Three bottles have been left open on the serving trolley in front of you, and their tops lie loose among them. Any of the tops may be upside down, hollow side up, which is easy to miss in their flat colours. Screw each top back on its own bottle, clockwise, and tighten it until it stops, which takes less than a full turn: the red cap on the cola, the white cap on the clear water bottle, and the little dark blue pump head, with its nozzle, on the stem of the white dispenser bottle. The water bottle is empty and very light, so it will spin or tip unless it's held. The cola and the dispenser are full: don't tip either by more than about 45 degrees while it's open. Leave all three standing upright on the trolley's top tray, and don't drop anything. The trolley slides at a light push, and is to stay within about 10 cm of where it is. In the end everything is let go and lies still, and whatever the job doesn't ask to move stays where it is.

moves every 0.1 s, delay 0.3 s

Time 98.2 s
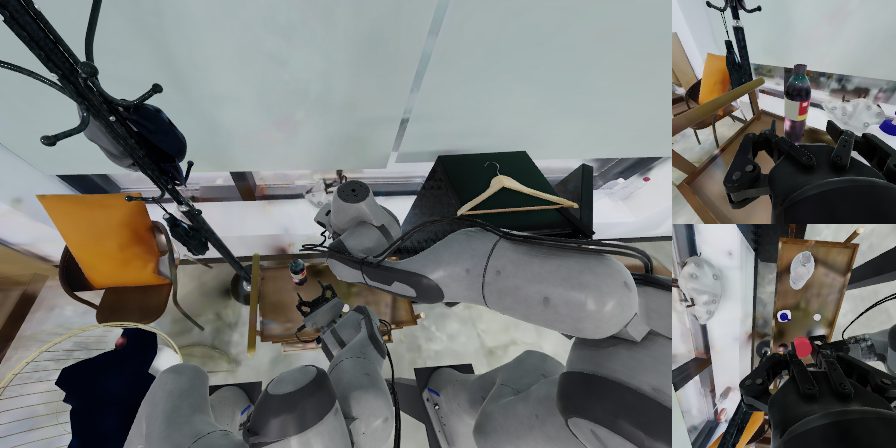C559 R517686329500600503525503403031e591569248 L487732317445526580583501557087e503605221

R456508505497481499490
R453508505497480499490
R451509506497479499490
R457509506498482499490
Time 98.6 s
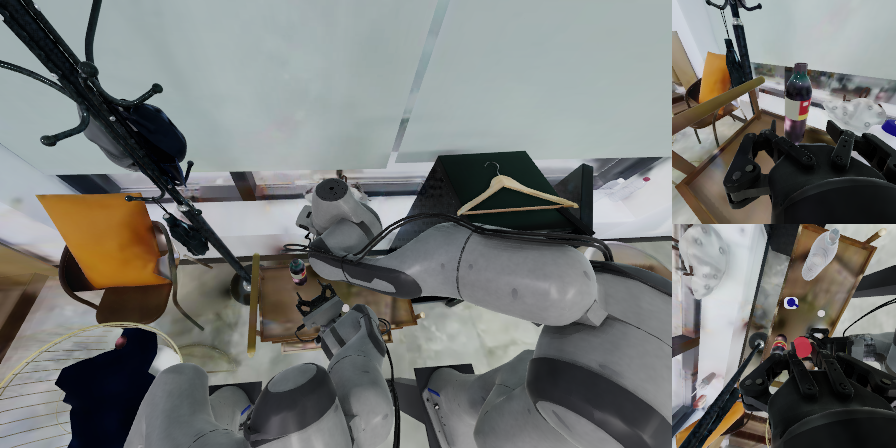C559 R506686330499600502543502410031e585572253 L487732317445526579582501557087e503605222

R458509506498482498490
R461510506498483498490
R464509506498484498490
R467509506498486498490
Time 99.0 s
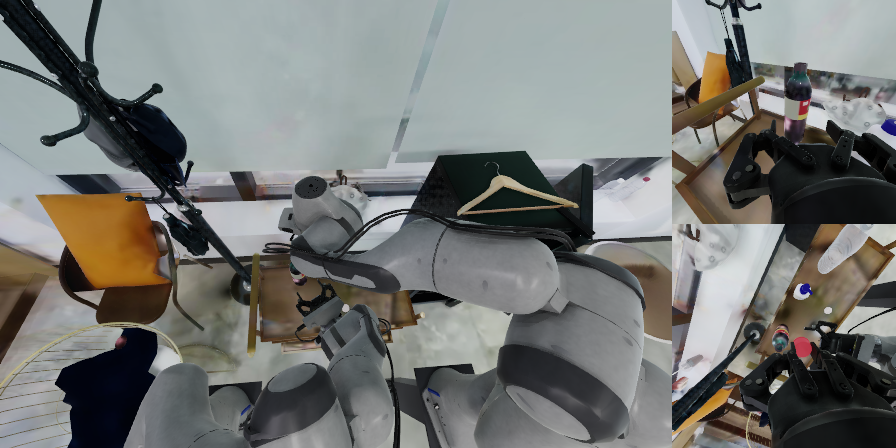C559 R494686330498600502559502419031e579575257 L487733317445527579582501557087e503605222

R475509505499490498490
R478508505499491498490
R481508504499492498490
R482508503499493498490
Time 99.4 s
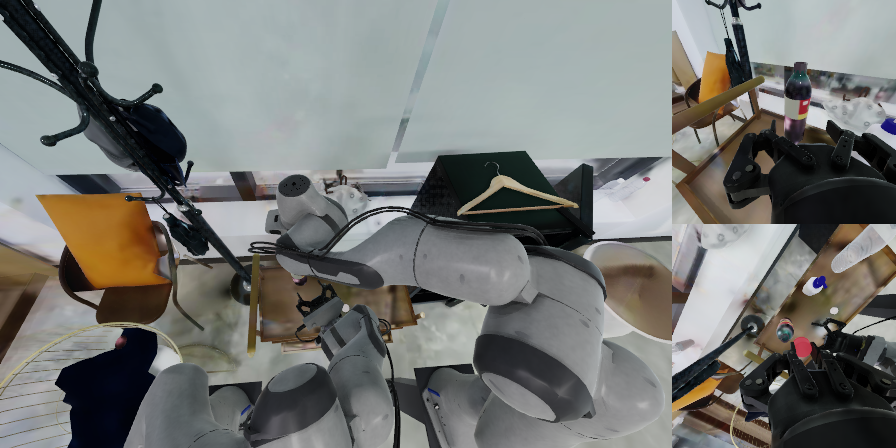C559 R486687331499600501570502428031e575579260 L487733317445527579582501557087e503605222

R482508502499493498490
R483508502499493498490
R483508501498493499490
R485508501498494499490
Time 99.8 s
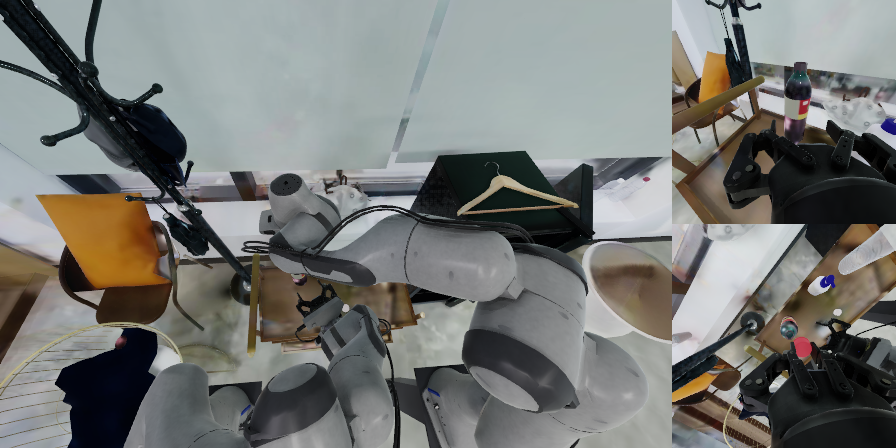C559 R482687331499600501574502433031e573581262 L487733317445527579582501557087e503605222

R488508501498496499490
R490508501498498498490
R492508501
R492508500
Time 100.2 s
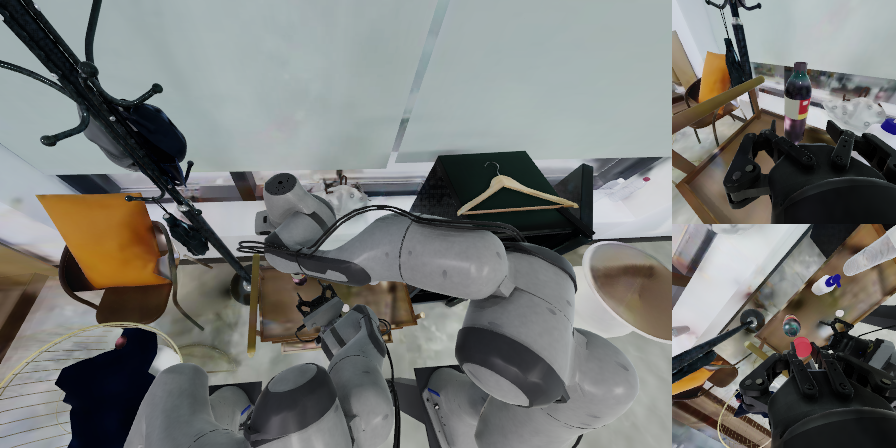C559 R479687332499600501578502437031e571582263 L487733317445527579582501557087e503605222

R492508500
R493508500
R494508500
R495506501
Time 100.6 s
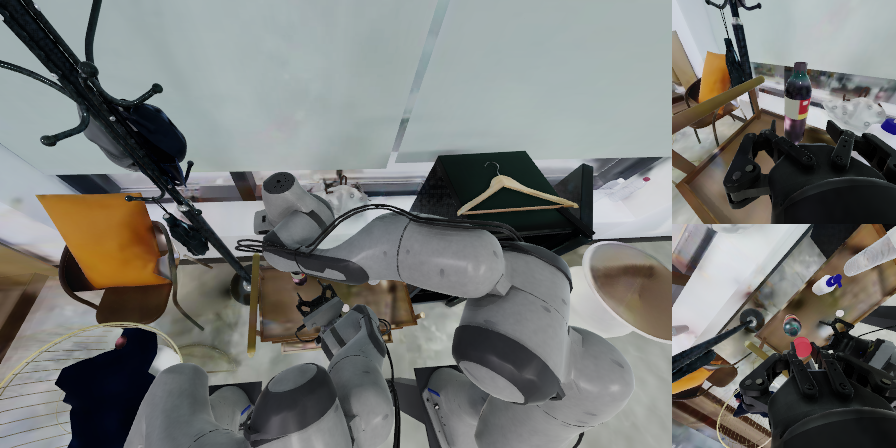C559 R479687332499600501578501437031e570583264 L487733317445527579582501557087e503605222

R497503501
hold
R501498500
R502497499
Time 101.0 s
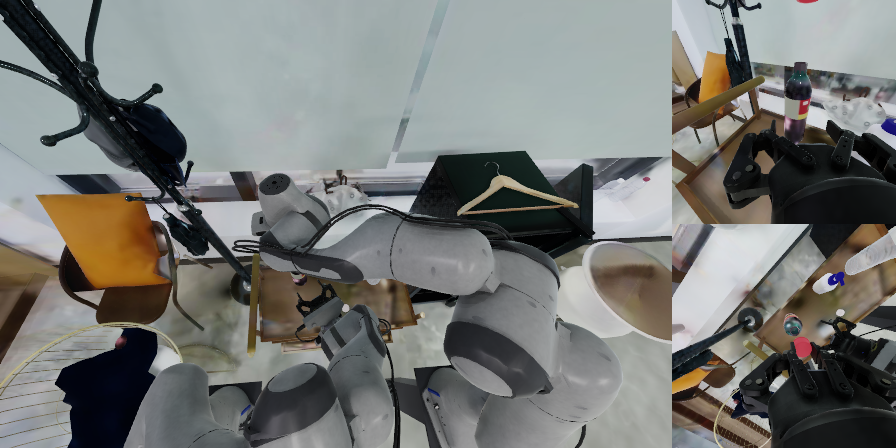C559 R477689332501600499579499438031e569585265 L487733317445527579582501557087e503605222

R502498499
R502499499
R502499499
R502499499
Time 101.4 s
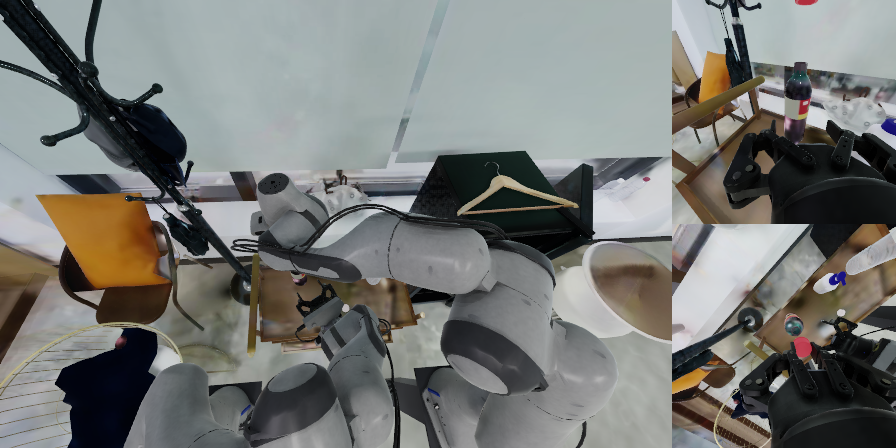C559 R476689332501600499579499438031e568585266 L487733317445527579582501557087e503605222

R502499499
R502499499
R502499499
R502499499
R502499499
R502499498
R502499498
R502500498
R502500499
R502501499
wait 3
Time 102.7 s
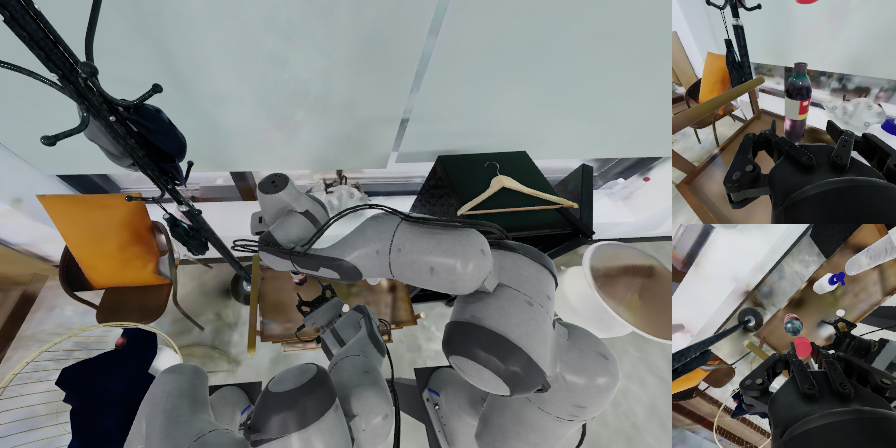C559 R477689332501600499579499438031e568585265 L487733317445526579582501557087e503605222

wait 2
R499509501 L493502513
R498518501 L485505525
R498521501 L483506530
R496527502 L481510534
R494529504 L484513533
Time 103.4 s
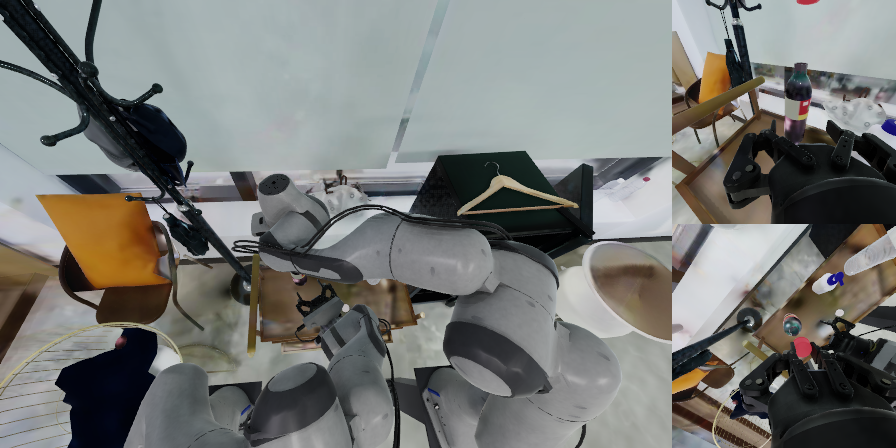C559 R477690331501600499579498438031e569585265 L486732318445526579582501557087e504606223

R493530504 L487514530
R492524505 L493513522
R492521505 L495512519
R492518505 L497511517
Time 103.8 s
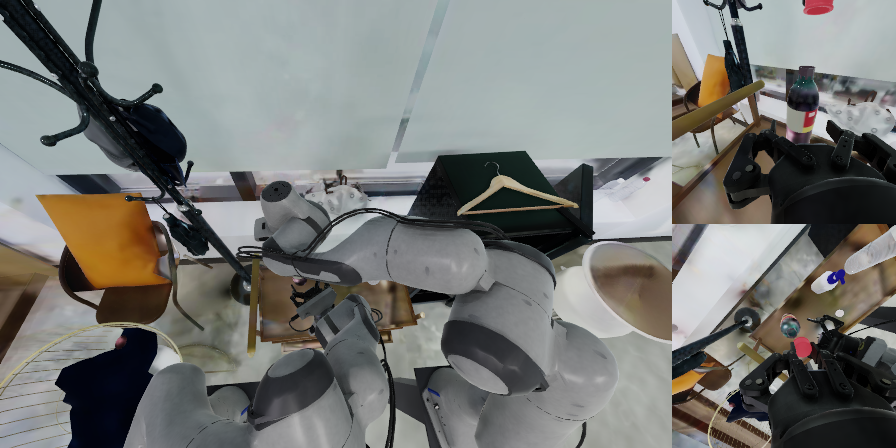C559 R478695330502600499579498439031e568585266 L480733326444525579582501558087e504608227

R492517505 L498510516
R492516505 L497510515
R492515505 L497510515
R492515505 L497509514
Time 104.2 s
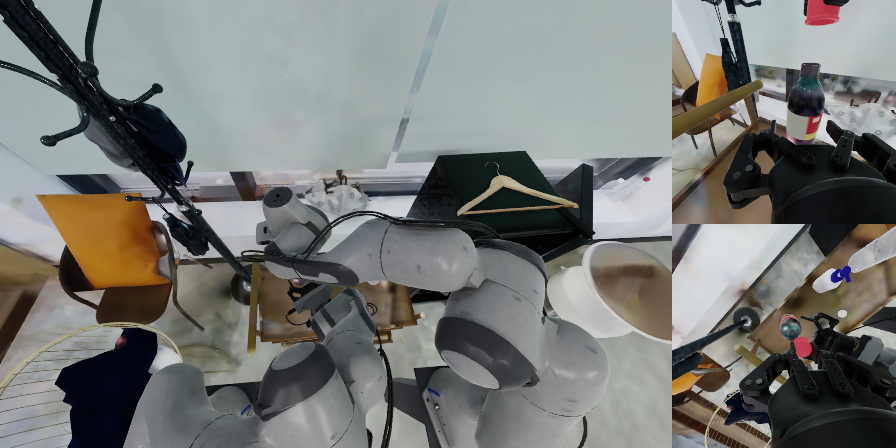C559 R478700330502600498579498439031e567587267 L477735330444525579582501558087e505610230

R492515505 L497509514
R492515505 L497509514
R492513505 L499508511
R492511505 L501507509
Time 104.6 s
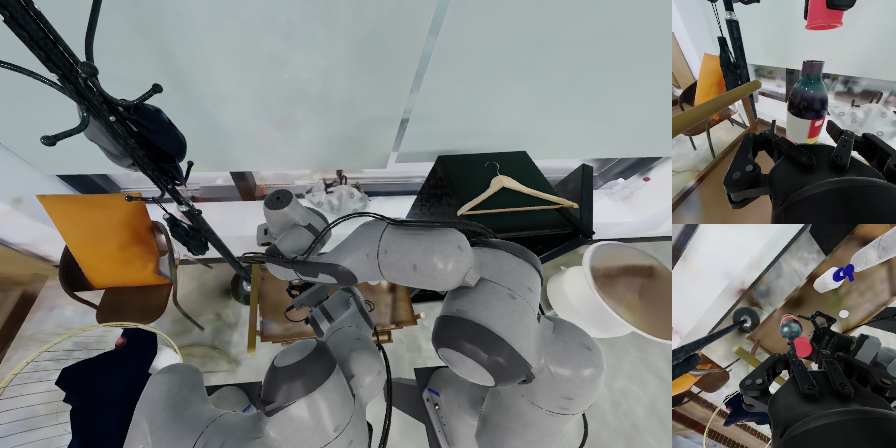C559 R478702330502600498579498439031e566588267 L475736333444525579582501558087e506612232

R492509505 L502506507
R492507505 L503506506
R493506504 L503505506
R495504503 L502505505
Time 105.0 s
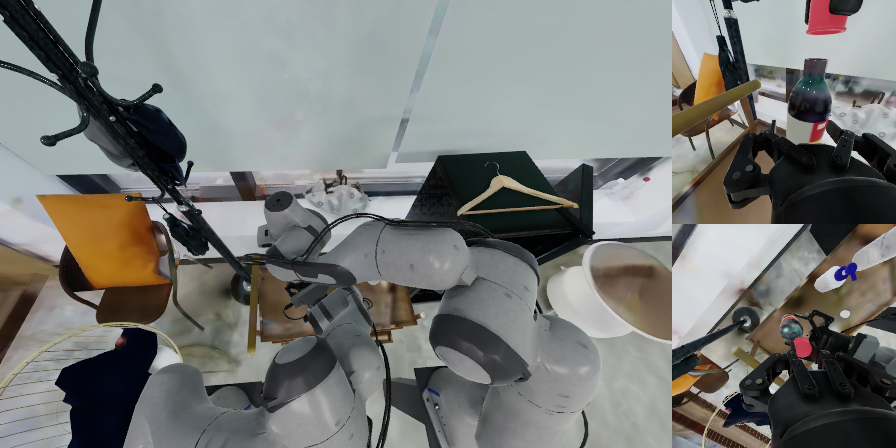C559 R478704330502600498579498439031e566588268 L474736334444525579582501558087e506613233

R496502503 L501504505
R496500502 L501502503
R497499502 L501501501
R499499501
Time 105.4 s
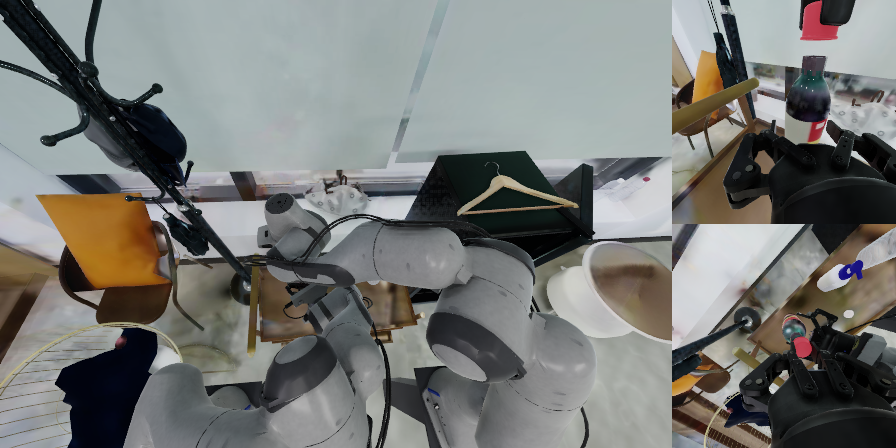C559 R477706331501600499579499439031e565589269 L474737335444526579582501557087e506614233

L502499499
L502499499
hold
hold
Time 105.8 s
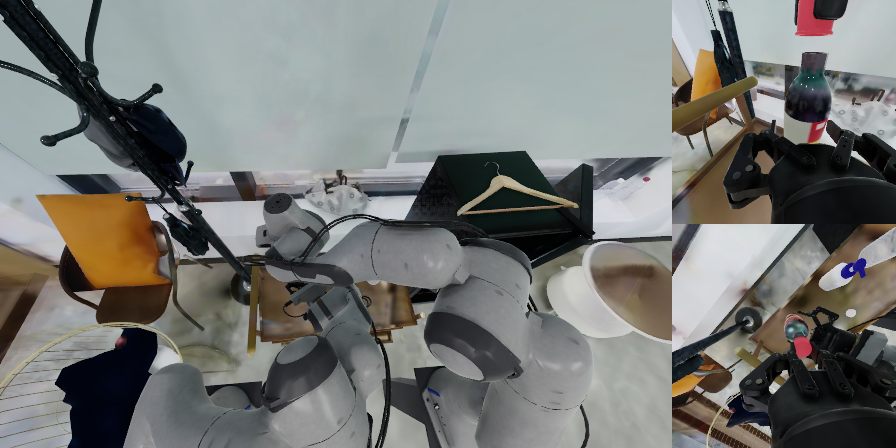C559 R476706331500600500579500438031e565590269 L474738336445527579582501557087e506614233

hold
hold
hold
L499500499500499500460
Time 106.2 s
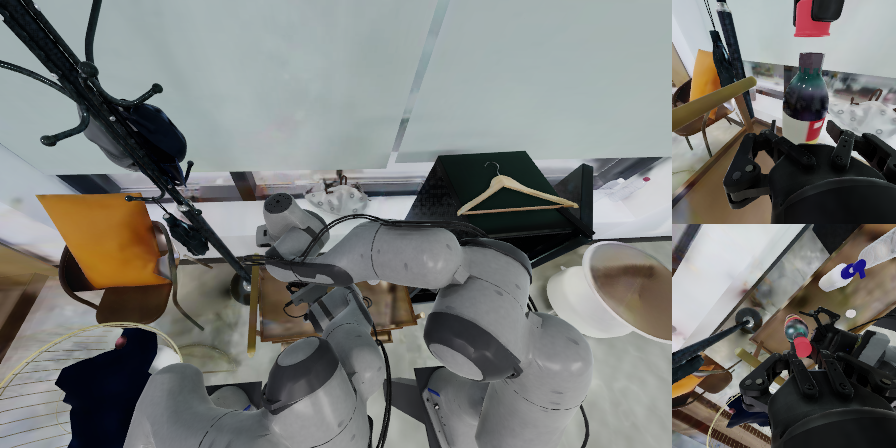C559 R476706331500600500578500438031e564590269 L475738336445527579583501556087e507614232

L499500499500499500460
L499500499500499500460
L499500499500499500460
L499500499500500500460
L499500499500500500460
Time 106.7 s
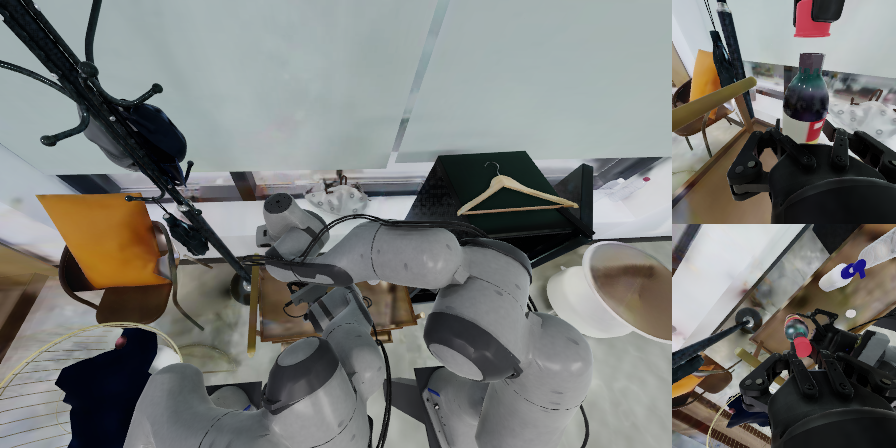C559 R476706331500600500579500438031e564590269 L475738336445526580583501556069e507615232

L499500499500500500460
L499500499500500500460
hold
hold
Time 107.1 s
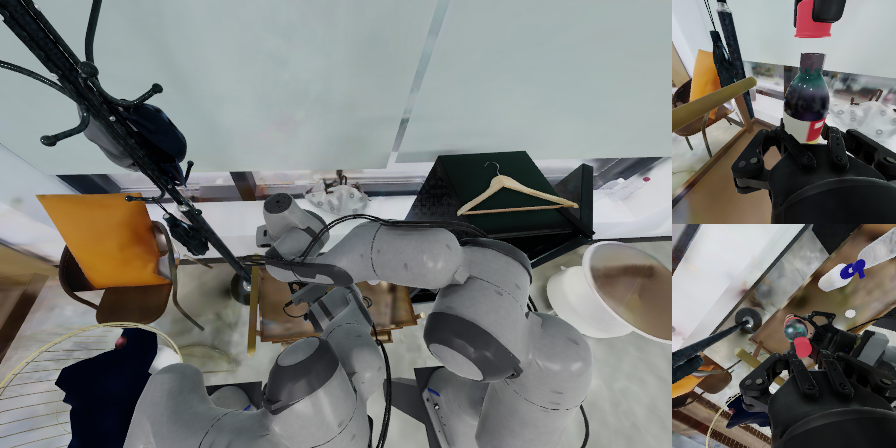C559 R476706331501600500579499438031e564590269 L475738336445526579583501556060e507615232

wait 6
R501503502
R502506503
R502511504
R501515503
R500518502
R498518502
R497516502
R498518502
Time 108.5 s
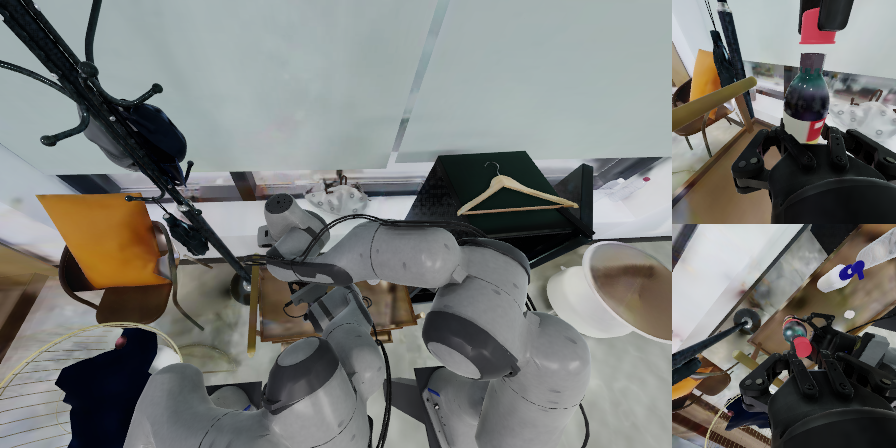C559 R477708331501600499578498438031e564590269 L475738336445526579582500557060e507615232

R498520501
R499522501
R499520501
R499517501 L498500501
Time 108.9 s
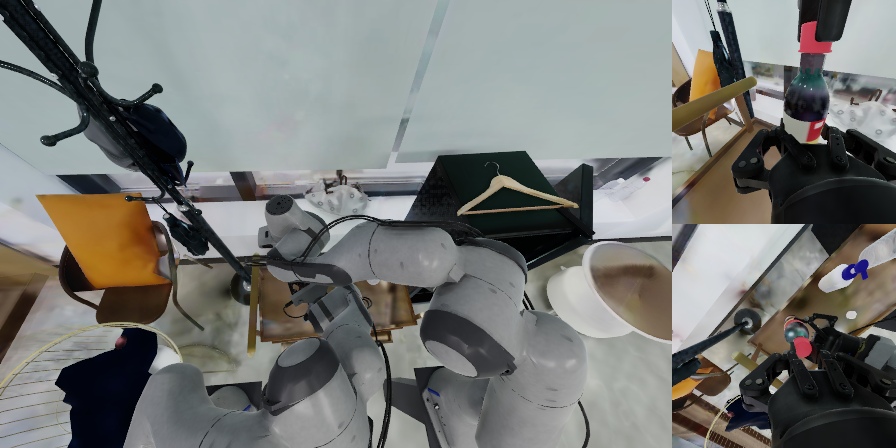C559 R477709332501600499578499438031e564591270 L475738336446526580583500556060e507615232

R499512501 L498500501
R499509501 L498500501
R499509501 L498500501
R499509501 L498500501
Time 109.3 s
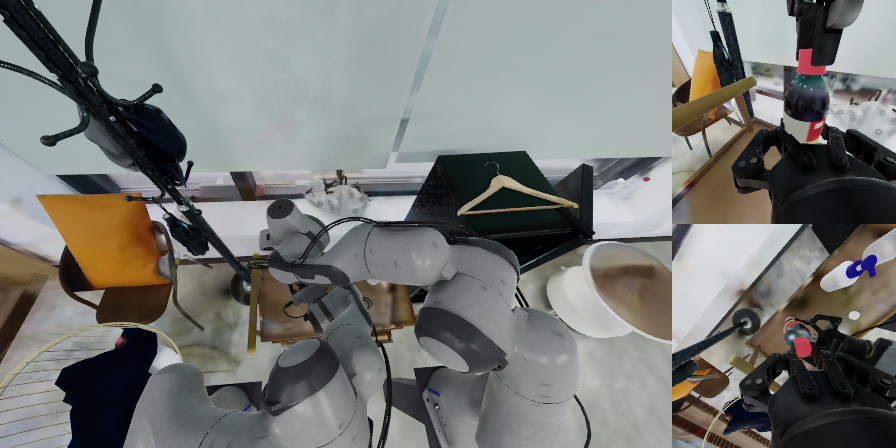C559 R477713332501600499578498438031e562593271 L475738336446526580583500556060e507615232

R499509501 L498500501
R499509501 L498500501
R499509501 L498500501
R499508501
R499508501501514501490
R500508500501529501490
R500508500501541501490
R500508499500548501490
R501508499499551501490
R502508498499552501490
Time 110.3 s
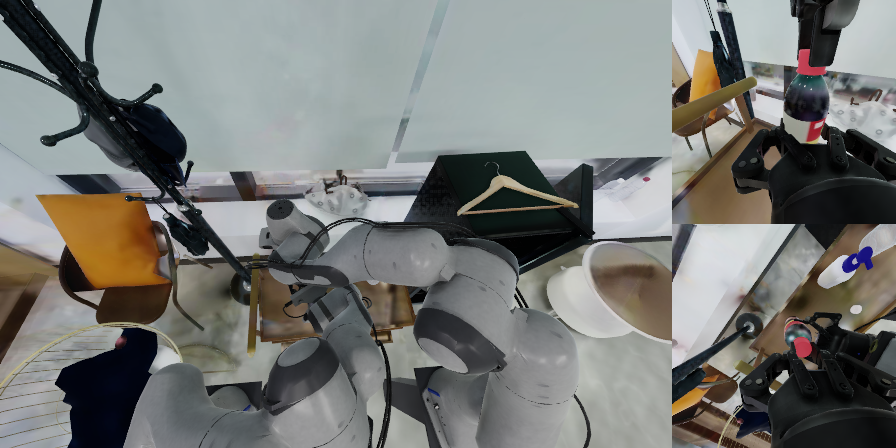C559 R476713332501600500568500427031e562593270 L475738336446526580583501556060e507615232

R502508498499552501490
R502508498499552501490
R502508498499553501490
R502508498499553501490
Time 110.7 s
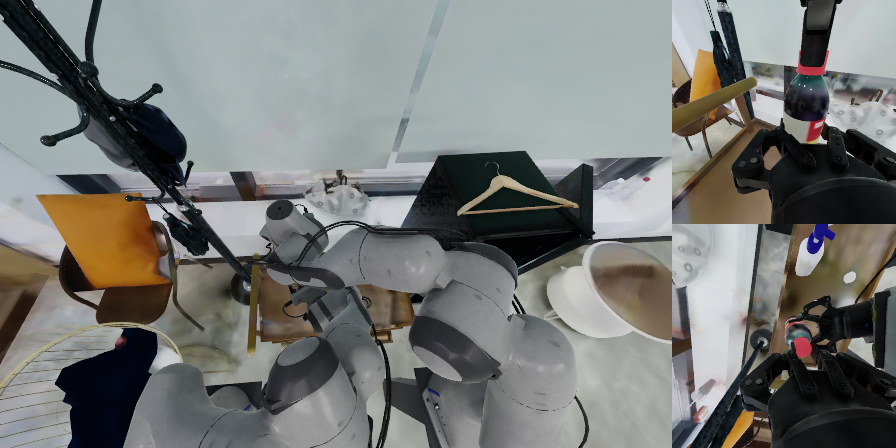C559 R476713332501600500525500403031e560593268 L474738336445526580583501556060e507614232

R503508498499553500490
R503508498499553500490
R500500500500500500490
R500500500500500500490
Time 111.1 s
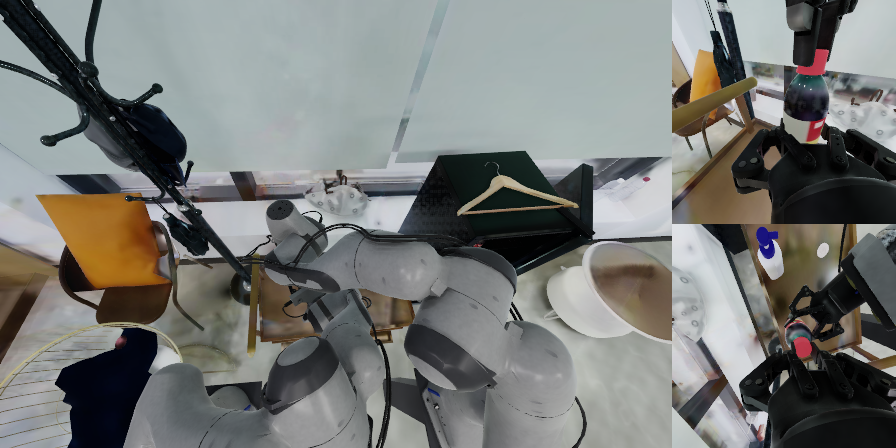C559 R476714333500600500475500403031e558593266 L474738336445526580583501556060e507615232

R500500500500495500490
R500500500500496500490
R500500500500497500490
hold
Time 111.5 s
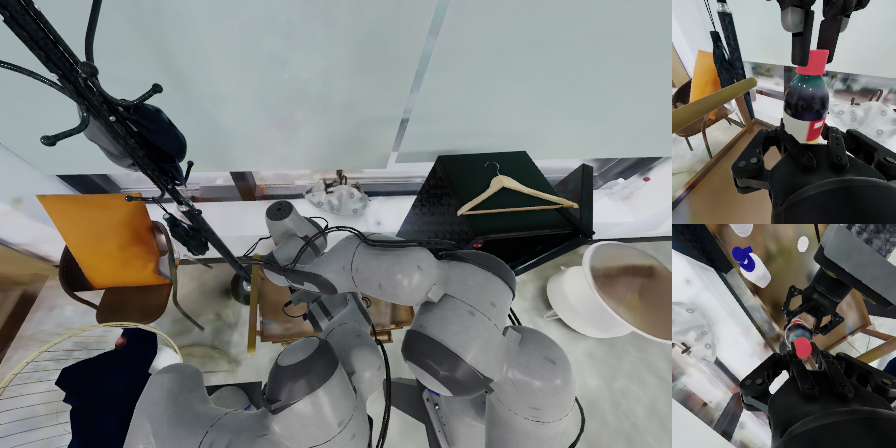C559 R476714333501600501456501410031e557593264 L474738336446526580583501556060e507615232

R500503500
R500506500
R500507500
R500507500500505500490
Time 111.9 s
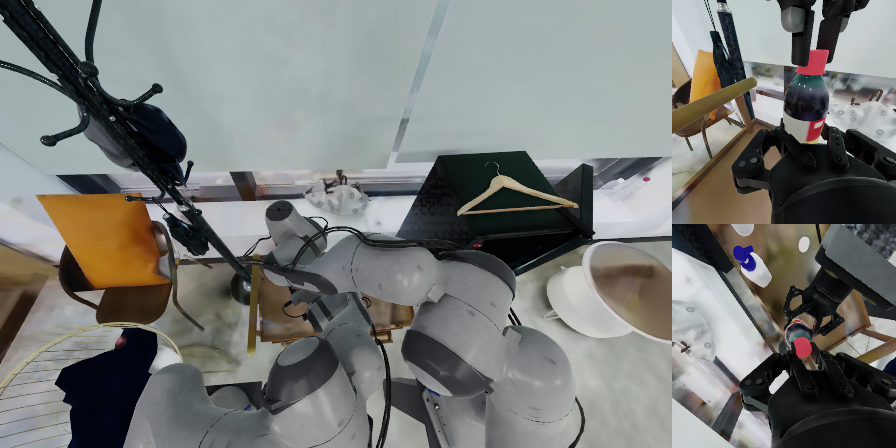C559 R476714333501600501457501410031e557593264 L474738336446526580583501556060e507615232

R500507500500512501490
R500507500500519501490
R500507500500524501490
R500507500499528501490
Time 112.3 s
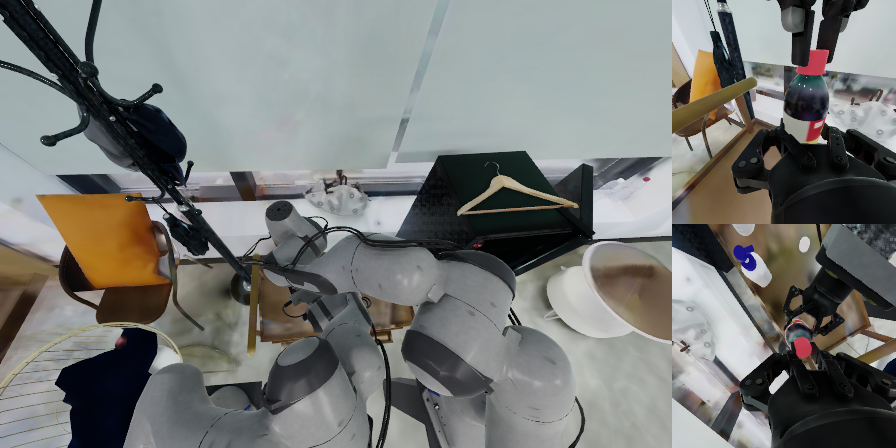C559 R476714333501600501456501410031e557593264 L474738336446526580583501556060e507615232

R500507500499530501490
R500507500499524501490
R500507499499517501490
R501507499499511501490
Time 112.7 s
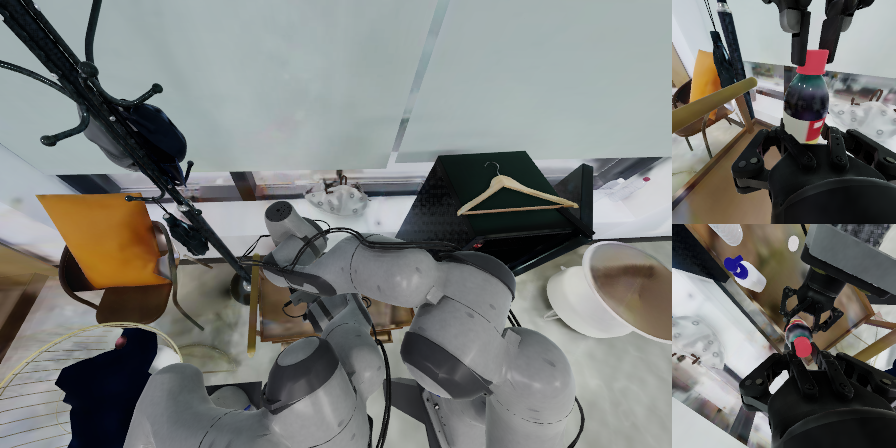C559 R476714333501600502442502419031e557593263 L474738336445526580583501556060e507615232

R501507499498508501490
R501507499498507501490
R501507499498507501490
R501507499499507501490
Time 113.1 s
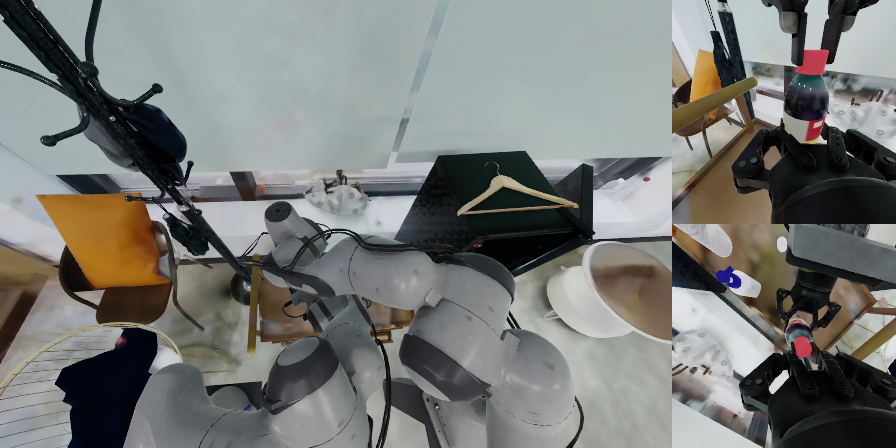C559 R476714333501600502433502426031e556593263 L474738336445526579582501557060e507615232

R501507499499507501490
R501507499499507501525
R501507499499506501525
R501507499499506501525
R500505499499505501517
R498501500499503501507
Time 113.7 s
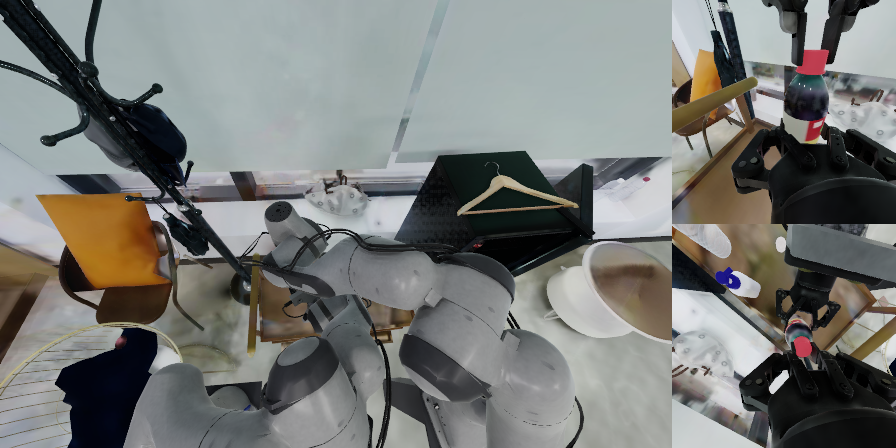C559 R476714333501600502432502427035e556593263 L474738336445526579582500557060e507614232

R497497499
R497495500
R498495500
R499496500
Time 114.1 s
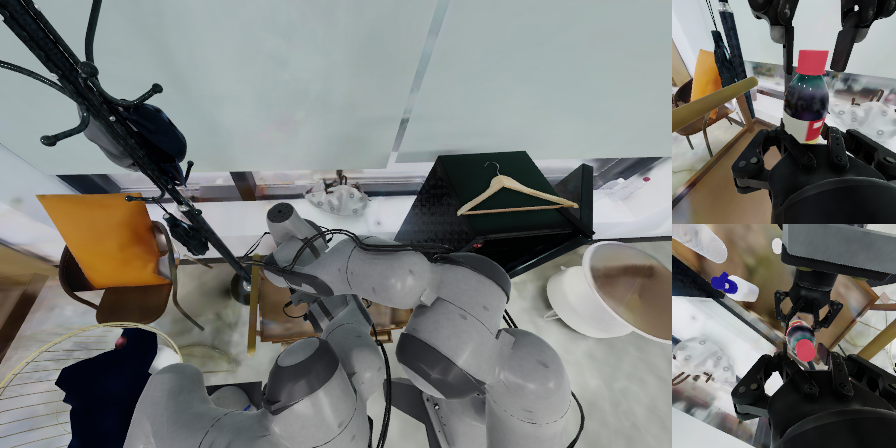C559 R477716333501600501429501430056e555594263 L474738336445527579582500557060e507614232

R499496500
R500497500
R501497500
R501498499 L501500501500500500528
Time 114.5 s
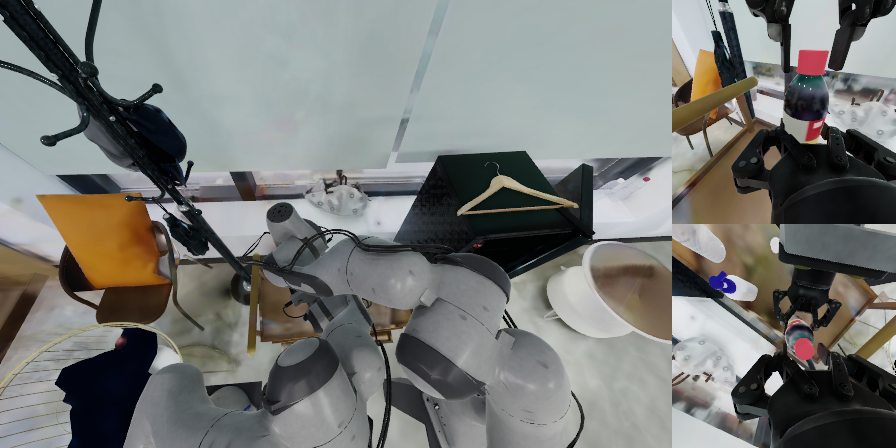C559 R476716333501600501428501430056e555594263 L474738336445527579582501557060e507614232

R502499499 L501500501500500500528
R502499499 L501500501500500500528
R502500499 L500499502501500500520
R502500498 L498497504501500500511
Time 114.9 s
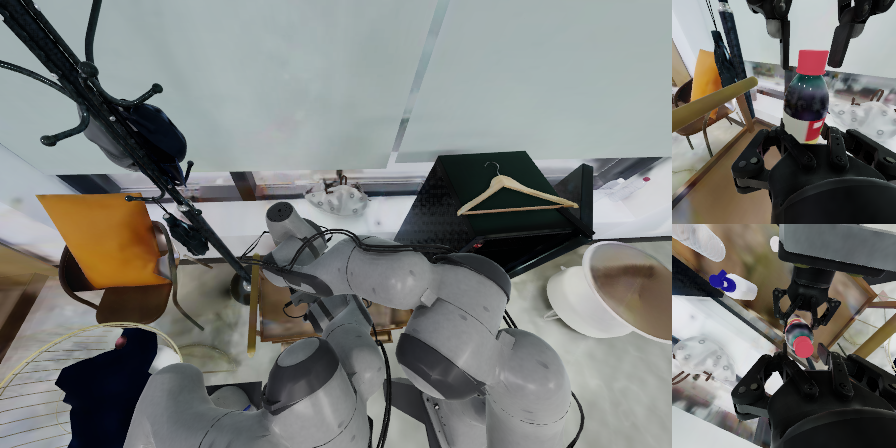C559 R475715333500600501428501430056e555594263 L474738336445527579582501557063e507614232

R502500498 L498497504
R502500499 L498497504
R502500499 L498497504
R502500499 L498497504
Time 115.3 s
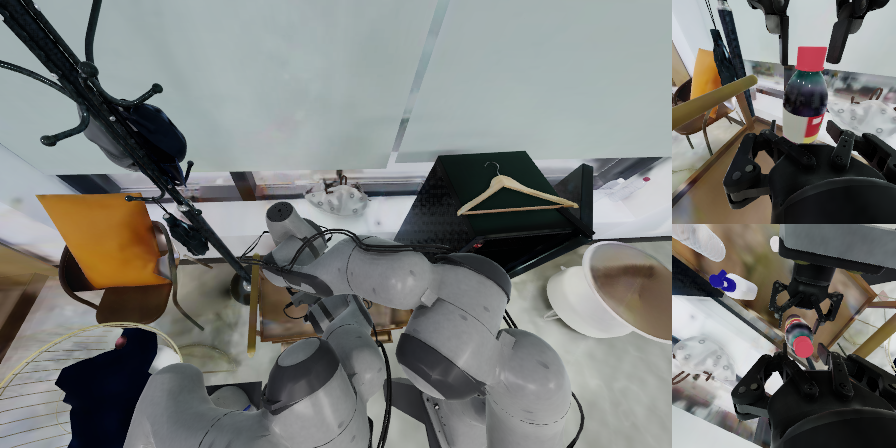C559 R475715333500600501428501430056e555594263 L475739335445527579583501556087e507614232

L499498503
hold
hold
hold
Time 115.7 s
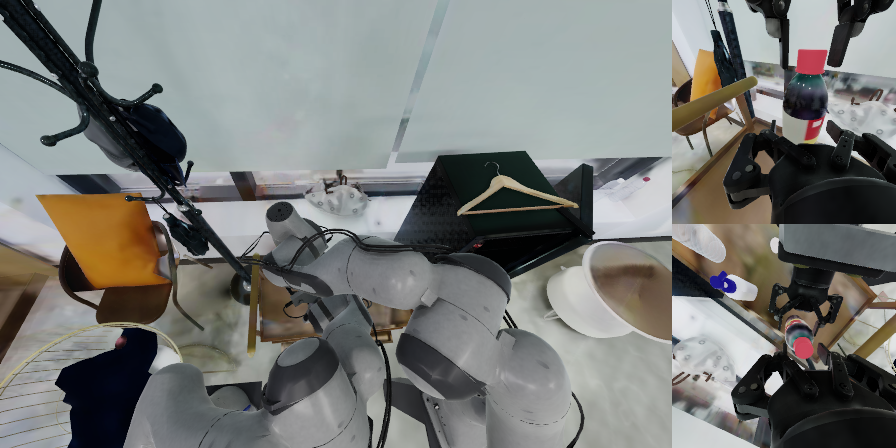C559 R476715333501600501428501430056e555594263 L475738336445527579582501557087e507614232

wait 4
R501485500 L508497487
R501470500 L516493475
R501467500 L517491473
R510465498500503501500 L520490462500499498500
R519468496500507502500 L518490455499497497500
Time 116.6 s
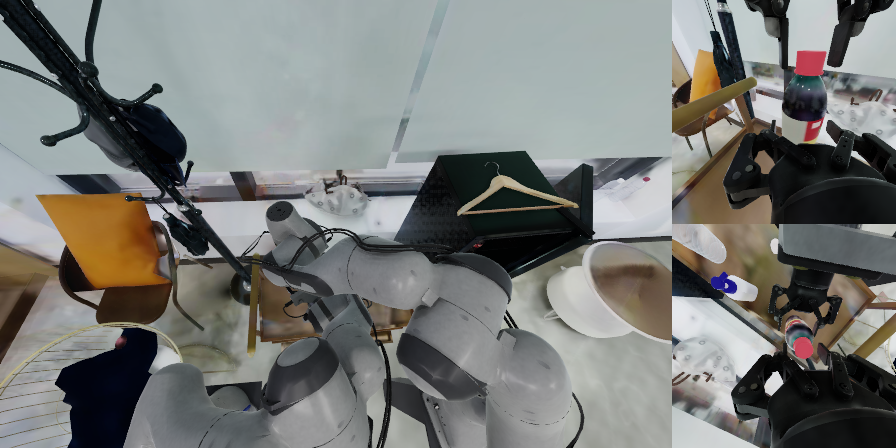C559 R476714333501600500428501430056e556593263 L475738336446527580583501556087e506614232

R528471493499510503500 L517490449499496496500
R525479491499510502500 L511491457499497497500
R531484487498513503500 L504497460498496493488
R536489484497516504500 L498503462497494489488
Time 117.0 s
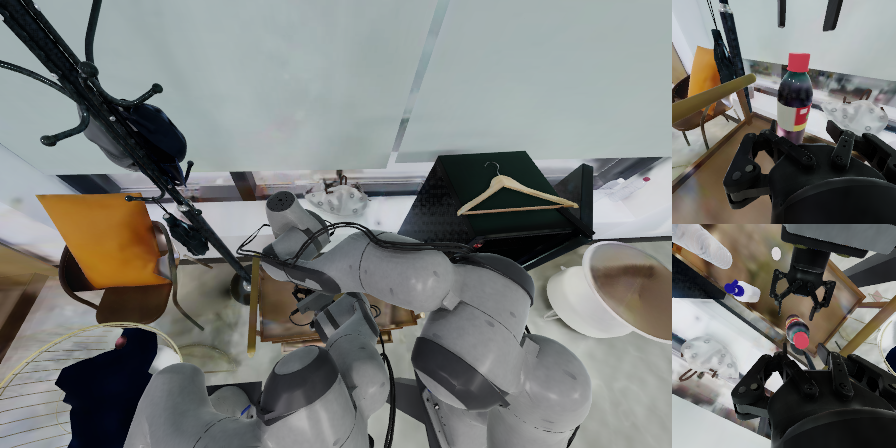C559 R478704333499600500427499432056e560588261 L483736328447528580583497556087e505610228

R542491482496518505500 L494508462497493485490
R545491483497520506500 L494513462496492483492
R546490484497521507500 L495516462495492481492
R546489484498521507500 L496517462495492481494
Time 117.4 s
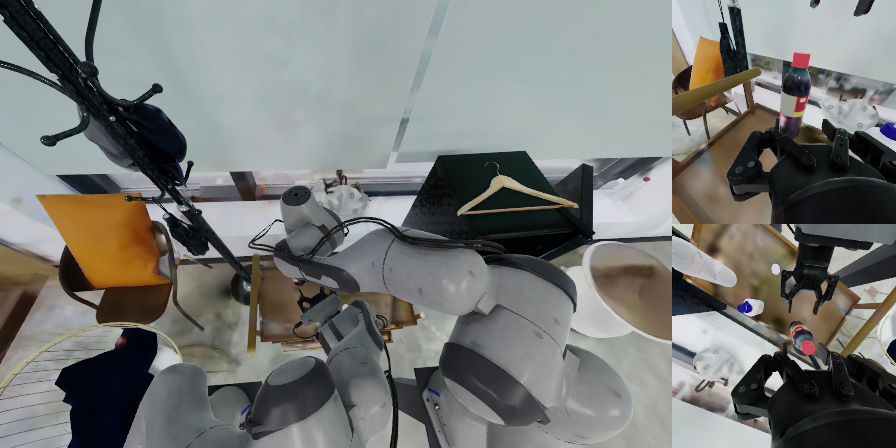C559 R488699330498600497420496440056e568582258 L487736319448531579582491557075e503606224

R546490485498521506500 L498515464495491481493
R546490486498521505500 L501513466495491481493
R546491486498521505500 L503512468495491482495
R532493490499516504500 L501508474495492486500
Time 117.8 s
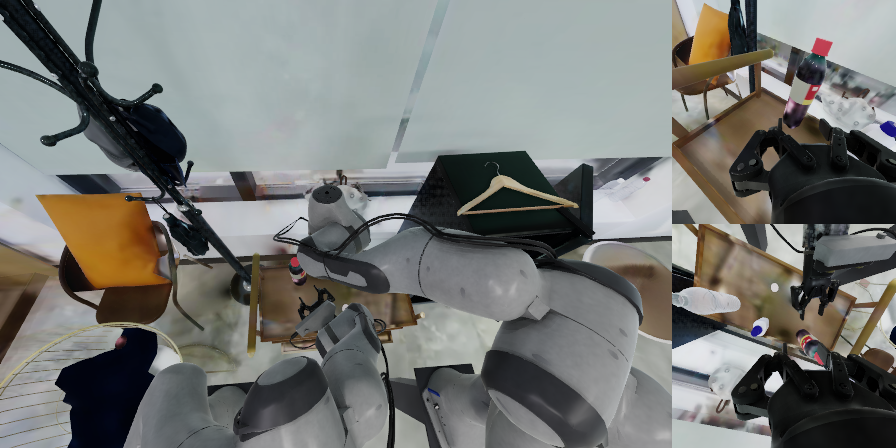C559 R502696326493600493411491456056e578575254 L487740311450542576576479562066e501602224

R532495493500516503500 L503507476495492487500
R534496495500517502500 L506506477494491486500
R540497496500519502500 L509507477494490484500
R533497498501516502500 L506505480494491486500
